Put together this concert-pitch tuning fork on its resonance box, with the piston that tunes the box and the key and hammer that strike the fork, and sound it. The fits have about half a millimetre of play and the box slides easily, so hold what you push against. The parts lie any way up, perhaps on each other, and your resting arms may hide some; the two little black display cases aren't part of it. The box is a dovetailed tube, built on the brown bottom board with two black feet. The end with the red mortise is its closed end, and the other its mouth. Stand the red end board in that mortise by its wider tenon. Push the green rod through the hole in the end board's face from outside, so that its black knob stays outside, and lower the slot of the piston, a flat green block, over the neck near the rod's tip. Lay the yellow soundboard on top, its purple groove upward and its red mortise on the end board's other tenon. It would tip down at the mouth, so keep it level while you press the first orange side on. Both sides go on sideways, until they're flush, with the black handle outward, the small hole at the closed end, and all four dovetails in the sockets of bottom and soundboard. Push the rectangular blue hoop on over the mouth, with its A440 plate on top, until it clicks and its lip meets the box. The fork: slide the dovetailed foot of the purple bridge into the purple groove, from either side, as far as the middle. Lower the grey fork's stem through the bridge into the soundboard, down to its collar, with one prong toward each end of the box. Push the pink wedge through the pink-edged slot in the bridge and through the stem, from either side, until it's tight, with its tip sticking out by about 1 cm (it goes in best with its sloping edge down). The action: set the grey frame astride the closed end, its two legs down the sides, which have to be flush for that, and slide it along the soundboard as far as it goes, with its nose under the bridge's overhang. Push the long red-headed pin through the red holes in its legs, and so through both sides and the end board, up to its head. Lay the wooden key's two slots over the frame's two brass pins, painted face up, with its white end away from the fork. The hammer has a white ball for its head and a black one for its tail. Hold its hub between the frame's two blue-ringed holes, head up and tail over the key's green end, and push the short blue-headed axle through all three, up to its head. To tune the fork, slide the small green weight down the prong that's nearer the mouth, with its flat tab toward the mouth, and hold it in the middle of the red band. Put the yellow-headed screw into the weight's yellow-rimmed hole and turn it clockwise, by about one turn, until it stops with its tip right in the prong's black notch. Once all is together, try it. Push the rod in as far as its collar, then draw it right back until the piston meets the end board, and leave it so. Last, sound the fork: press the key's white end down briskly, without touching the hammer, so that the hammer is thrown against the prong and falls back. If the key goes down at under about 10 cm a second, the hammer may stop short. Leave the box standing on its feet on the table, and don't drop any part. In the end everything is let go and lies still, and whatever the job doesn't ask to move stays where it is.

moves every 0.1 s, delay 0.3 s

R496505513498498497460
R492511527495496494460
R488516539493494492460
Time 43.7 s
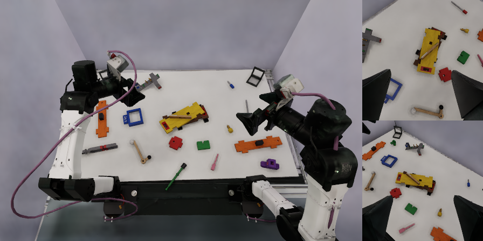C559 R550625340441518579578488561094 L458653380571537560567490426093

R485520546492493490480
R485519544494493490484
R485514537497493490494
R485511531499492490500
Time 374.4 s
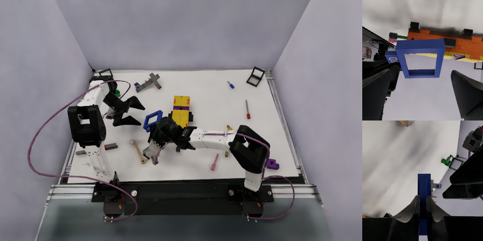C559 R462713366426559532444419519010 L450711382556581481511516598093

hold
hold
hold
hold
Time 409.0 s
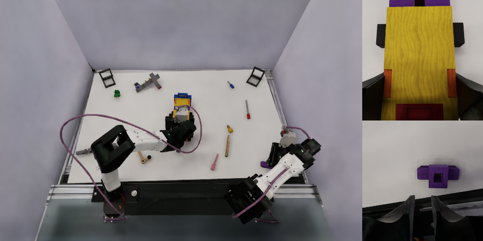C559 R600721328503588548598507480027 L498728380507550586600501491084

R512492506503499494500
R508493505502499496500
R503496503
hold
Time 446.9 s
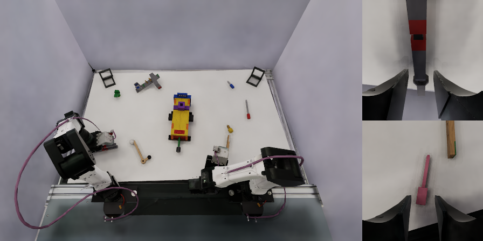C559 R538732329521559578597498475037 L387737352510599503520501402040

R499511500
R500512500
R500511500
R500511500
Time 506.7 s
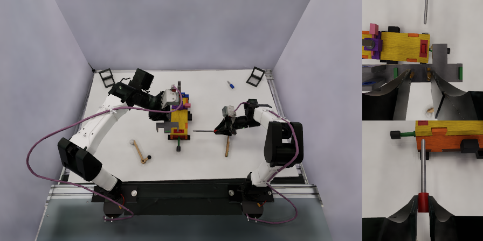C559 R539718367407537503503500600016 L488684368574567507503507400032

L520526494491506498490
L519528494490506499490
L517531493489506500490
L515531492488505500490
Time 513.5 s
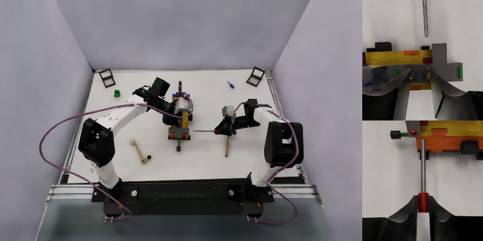C559 R539718367407537503503500600016 L500705372575566493491500400032

R499504499 L500506500
R498508499 L500510500
R498512499 L500515501
R497513501500501501490 L500516501
R497514502 L500516502
R496515502 L501517502
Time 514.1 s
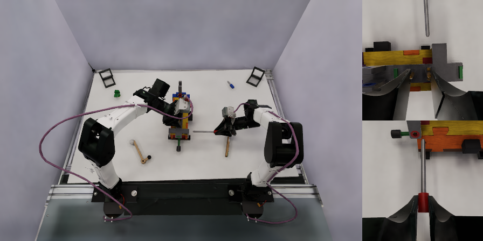C559 R539720366407537503503500600016 L500707372575566493491500400032

R496515503 L501515503
R496516502 L501514503
R496516502499501502490 L500511504
R496516502 L500510504
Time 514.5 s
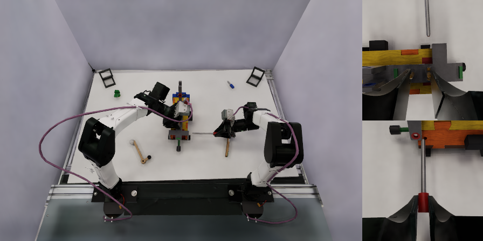C559 R539723365407537504504499600016 L500712372576565494491501400032

R496512502 L500508504
R496507503 L500507506
R497503503 L501506509
R497502502 L501505511
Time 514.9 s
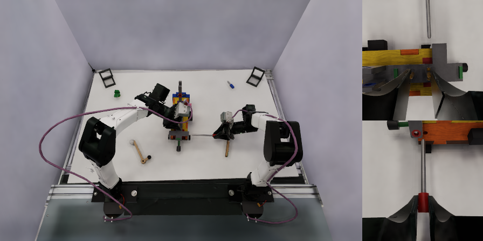C559 R539728365407537505505499600016 L500713372576565494491501400032

R497502501 L501503513
R497502501 L501500514
R497500500 L501501515
R498498500 L500501514
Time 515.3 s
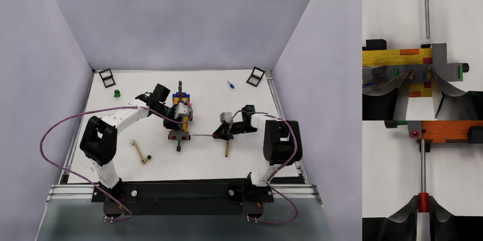C559 R539728366407537505505499600016 L500715372575565493491500400032

R499498500 L500501513
L500501511
L500501509
L500501508
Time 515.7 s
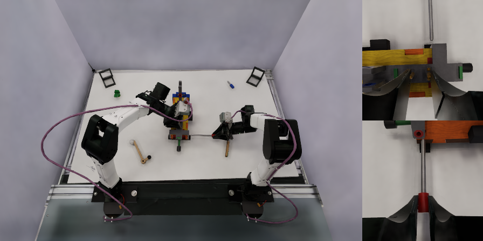C559 R538729366407536505505500600016 L500715374576565493491500400032

L500501507
L500501507
L500501504
L499501502
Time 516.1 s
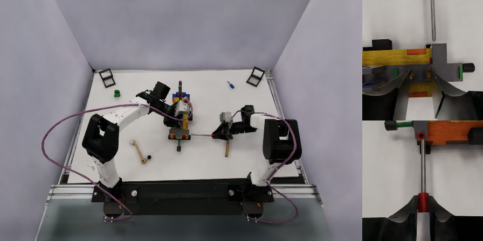C559 R538729366407535505505500600016 L500715375576565493491500400032

hold
hold
R498499501500501499490
R495499502
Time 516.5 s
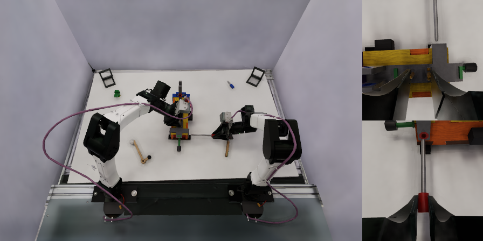C559 R538729366407535505505500600016 L500715376576565493491500400032

R494499502
R493498502
R494498502
R494497503
R494496503503501499490
R494495504503501498490
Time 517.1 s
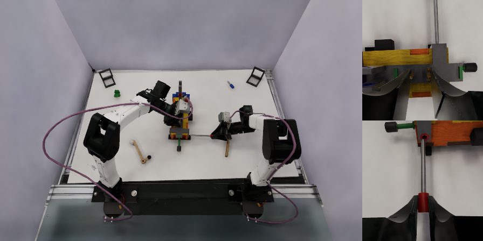C559 R536729366406535504505502600016 L500715376576565493491500400032

R494495504503501498490
R492495504504500498490
R493495505505500499490
R493496505505499499490
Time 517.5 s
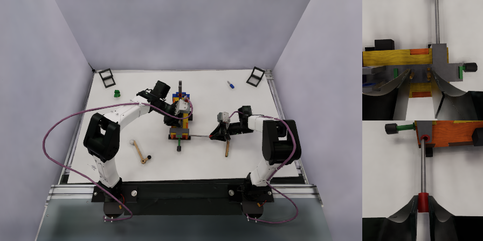C559 R535730365407535504506504600016 L500715377576565493491500400032

R494496505505499499490
R494495505506499499490
R494495505506498499490
R494495505506498499490
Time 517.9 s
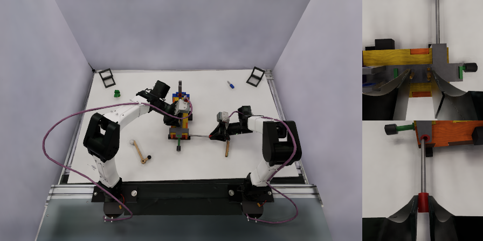C559 R535730365407536505508506600016 L500715377576565493491500400032

R495496505506498499490
R495496505506498499490
R495496505506498499490
R495496505506498499490
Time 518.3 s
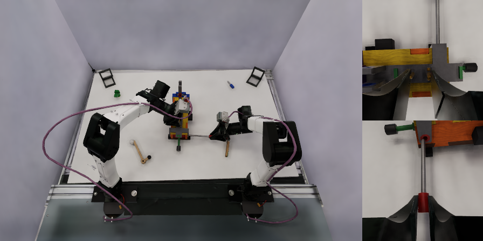C559 R535729365407536505508506600016 L500715377576565493491500400032

R495496505506498499490
R495496505506498499490
R495496505506498499490
R497496505504498499490
R500496505503499500490
R502496505501499500490
R505496505499499500490
R510494506
R513494506
R513494504
R511495503
R508495502
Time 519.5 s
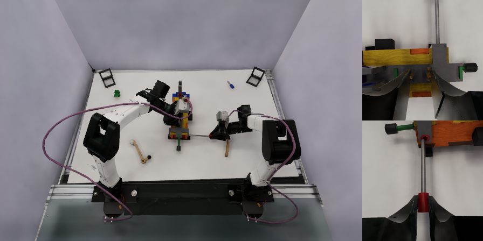C559 R535729366407536503506506600016 L500715377576565493491500400032

R503495503
R500495505
R498495505
R496495506
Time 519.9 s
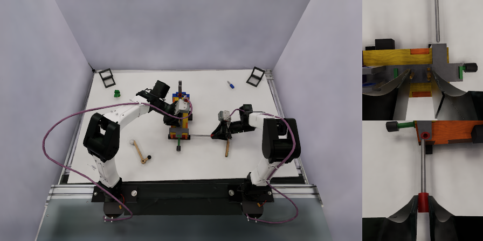C559 R537729366407537503505506600016 L500715377576565494491500400032

R496495506
R495495504
R497496503
R499496502
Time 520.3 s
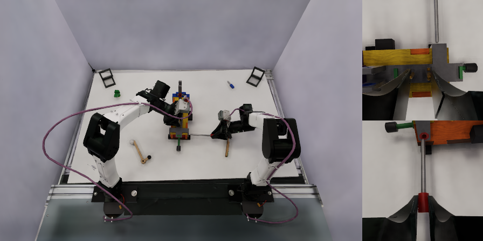C559 R536729366407537503506506600016 L500715377576565494491500400032

R500496501
R501496500
R501496500
R501497500
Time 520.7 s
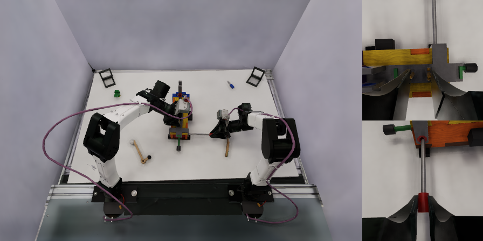C559 R535728367407536503506506600016 L500715377576565494491500400032

R501497500
hold
hold
hold
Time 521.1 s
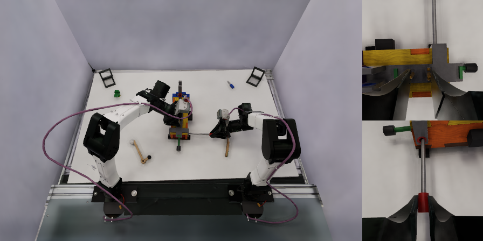C559 R535728367407536504506506600016 L500715377576565494491500400032

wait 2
R500501500
R500502499
R500502499
R500503499
R499502500
R499501500
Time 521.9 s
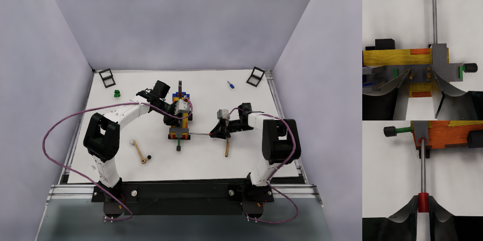C559 R535728367407536504506506600016 L500715377576565494491500400032

R498501501
R497500502
R496500502
R494500501
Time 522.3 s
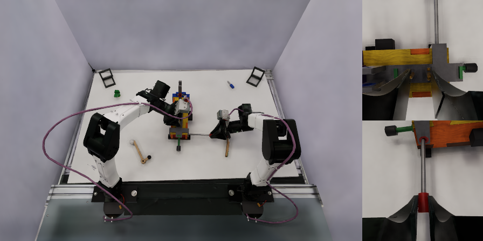C559 R535728366407536504507507600016 L500715377576565494491500400032

R493500500
R493500500
R495499502
R496499502
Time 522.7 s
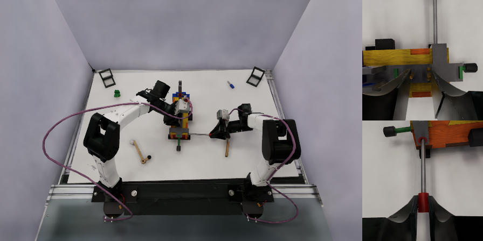C559 R534728367407536504507507599016 L500715377576565494491500400032

R496498502
R497498502
R497498502503499499490
R497498502
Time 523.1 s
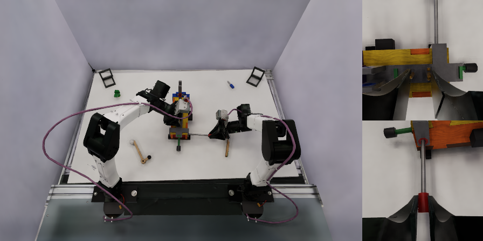C559 R534729366407536504508508599016 L500715377576565494491500400032

R498498501
hold
hold
hold
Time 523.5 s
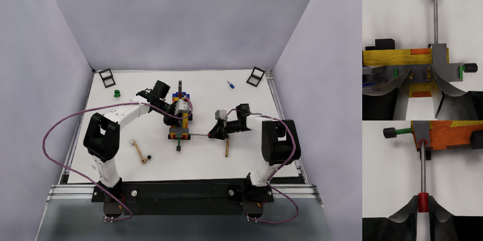C559 R533729367407536504507507600016 L500715377576565494491500400032

hold
R498500501
R495501501499499500490
R492501501
R489501501
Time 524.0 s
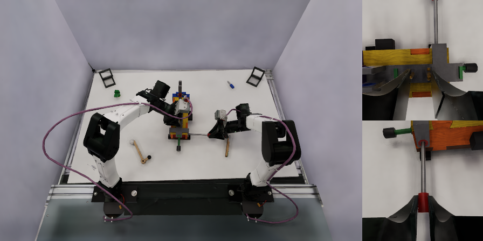C559 R533728367407537504507506600016 L500715377576565494492500400032

R487501501
R484501502
R482501503
R485501501
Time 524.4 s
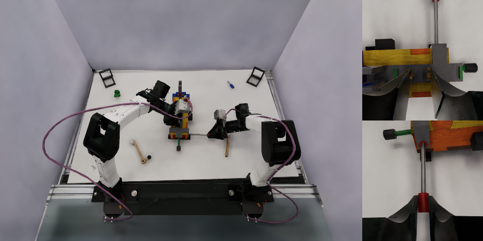C559 R532728367407537504508508599016 L500715377576565494492500400032

R488501501
R489501500
R491501500
R491501500
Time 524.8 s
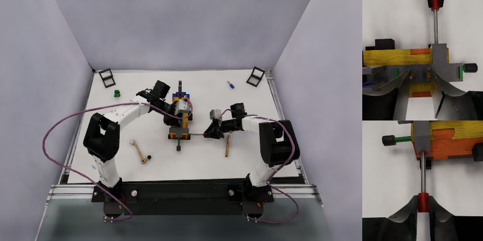C559 R527728367407537503505506600016 L500715377576565494492500400032

R489501501
R488501501
R490501501
R493501501
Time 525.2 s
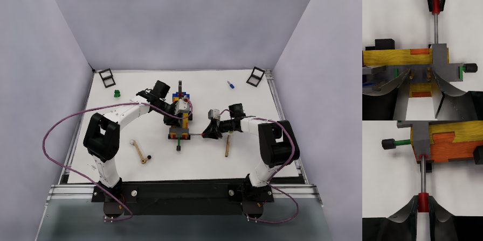C559 R525728367407536504507508599016 L500715377576565494492500400032

R497502501
R498502501
R498502501
R498502501
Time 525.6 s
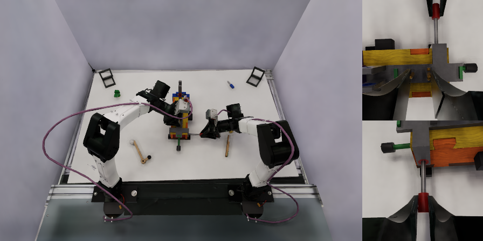C559 R523728368407537503506507600016 L500715377576565494492500400032

R498502501
R499501501
hold
hold
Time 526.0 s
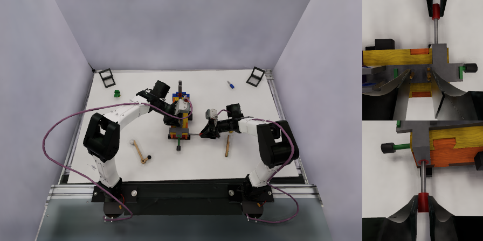C559 R523728368407537503506507600016 L500715377576565494492500400032

hold
hold
hold
hold
hold
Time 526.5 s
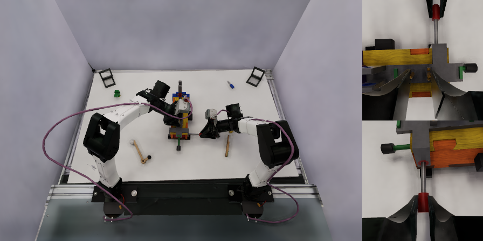C559 R522728368407537503506507600016 L500715377576565494492500400032

R498501500
R494501500
R491501500
R489501501
R488501501
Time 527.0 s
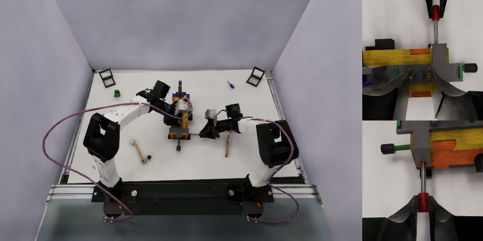C559 R522728368407536503506506600016 L500715377576565494492500400032

R488501501
R489501500
R489501500
R489501500
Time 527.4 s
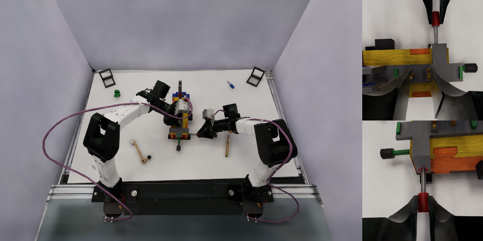C559 R519728368407536502505507600016 L500715377576565494492500400032

R488501501
R488501501
R488501501
R489501501
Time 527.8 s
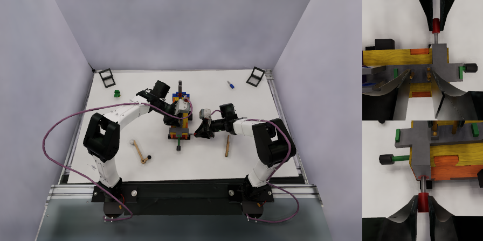C559 R515728368407536502505507600016 L500715377576565494492500400032

R489501501
R491501501
R491501501
R491501501
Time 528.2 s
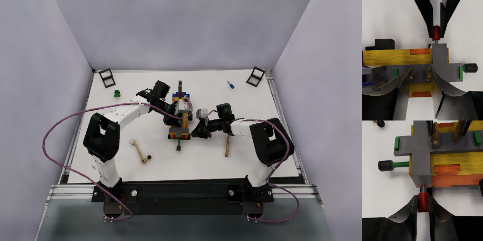C559 R512728368407536502505507600016 L500715377576565494492500400032

R491501501
R494501501
R496501501
R497501501
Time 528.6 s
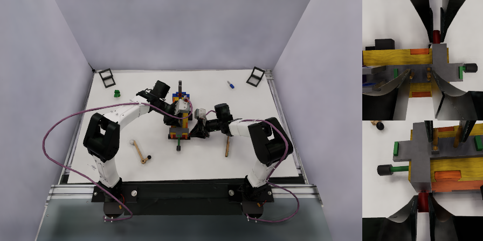C559 R510728368407536502505507600016 L500715377576565494492500400032

R497501501
R497501501
R497501501
R497501501
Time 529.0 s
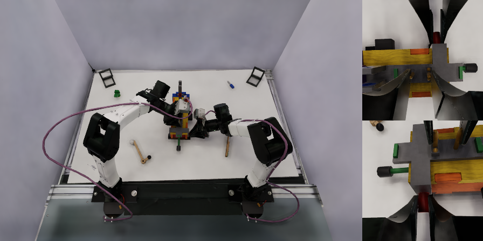C559 R509728368407536503506508600016 L500715377576565494492500400032

R497501501
R497501501
R497501501
R497501501
R497501501
R497501501
R497501501501500499521 L500500500500500501520
R497501501501500499521 L500500500500500501520
R497501501501500499519 L500500500500500500519
R503501505 L501498497
R505501506500503499500 L502496495497501498500
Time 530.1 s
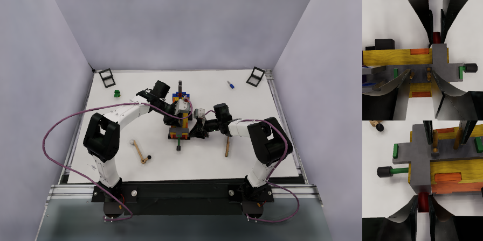C559 R508729368407536502505508600025 L500715377575566495492501400040

R505501506500503499500 L503496494497501498500
R504501505 L503496494497501498500
R509495503 L502496495497501498500
R515490503 L502496495497501498500
